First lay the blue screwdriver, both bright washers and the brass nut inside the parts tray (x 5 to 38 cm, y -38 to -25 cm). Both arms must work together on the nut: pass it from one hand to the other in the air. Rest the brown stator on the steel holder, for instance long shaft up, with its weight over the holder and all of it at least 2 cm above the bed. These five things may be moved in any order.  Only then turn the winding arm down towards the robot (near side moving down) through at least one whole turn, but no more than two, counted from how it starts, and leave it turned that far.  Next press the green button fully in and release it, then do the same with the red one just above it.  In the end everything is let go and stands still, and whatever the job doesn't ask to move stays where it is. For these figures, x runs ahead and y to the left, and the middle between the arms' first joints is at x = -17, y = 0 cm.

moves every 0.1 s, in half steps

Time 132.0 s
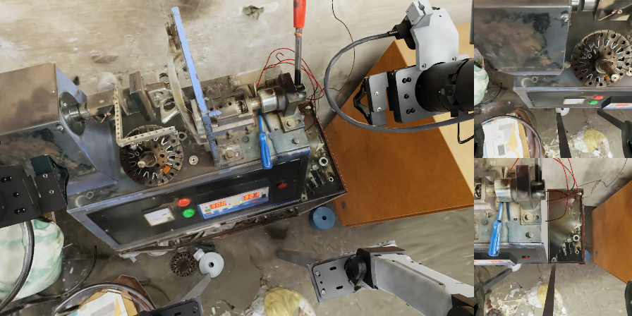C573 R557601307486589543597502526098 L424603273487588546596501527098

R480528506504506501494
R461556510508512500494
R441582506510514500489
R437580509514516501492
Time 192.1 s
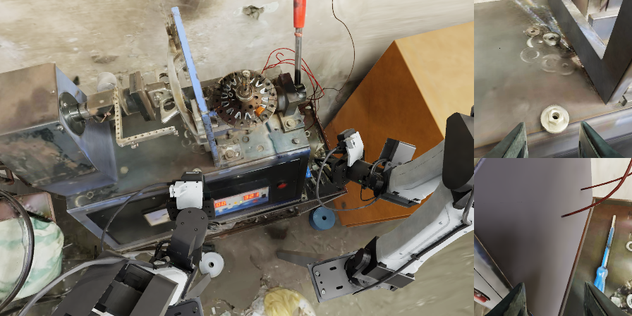C573 R558692309441560554578527556041 L473672292498544590600500502038

hold
hold
hold
hold
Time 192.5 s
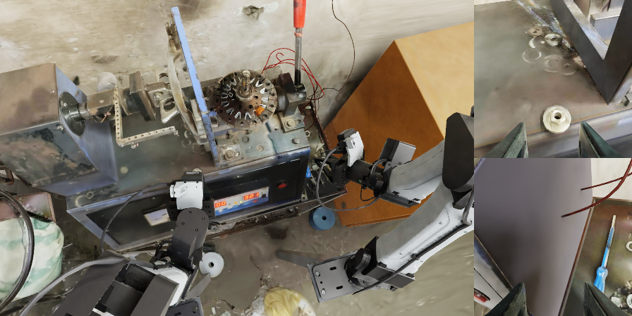C573 R558692309441560554578527556041 L472672292496544590600501503038

hold
L502508511
L501516523500500502500
L500520529
L502516529504502503500
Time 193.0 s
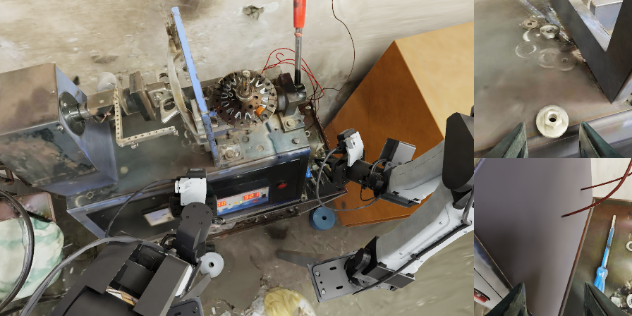C573 R558692309441560554578527556041 L473676294496545589600504503038

L499508524506500499500
L498512520
L498512520
L498512520
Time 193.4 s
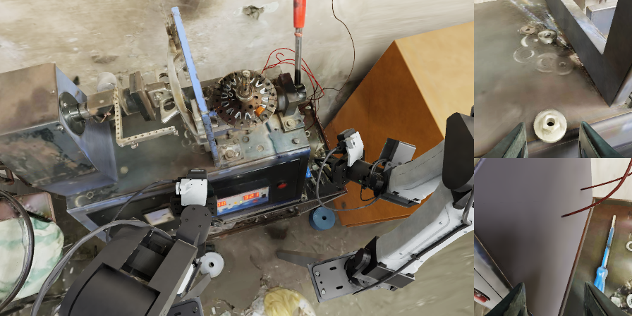C573 R558692309441560554578527556041 L474676295497542591600504501038

L498512520
L498512520
L498512520
L498512520
L498512520
L498512520
L498512520
L498512520
L496502509
L496492499
L496490499
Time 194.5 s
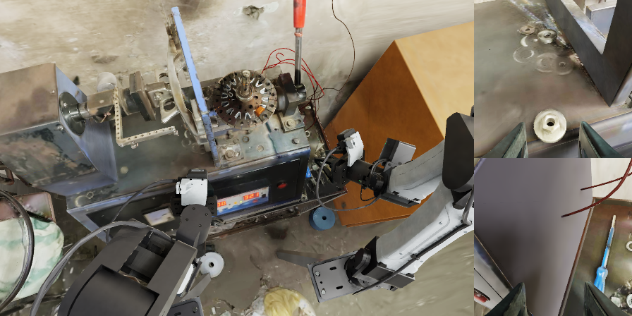C573 R558692309441560554578527556041 L474676295497543590600505501038

L496488499
L495490503
L496494509
L497496514
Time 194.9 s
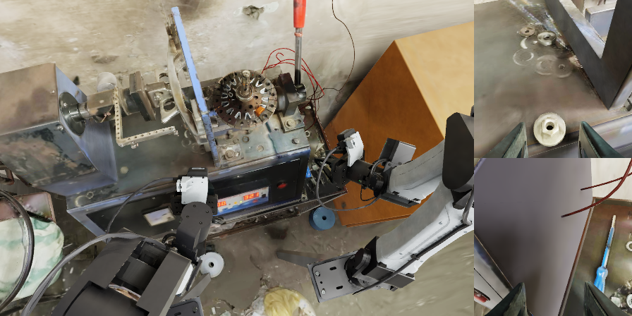C573 R558692309441560554578527556041 L474675295497544590600505501038

L496496518
L494498511
L493504505
L494512501
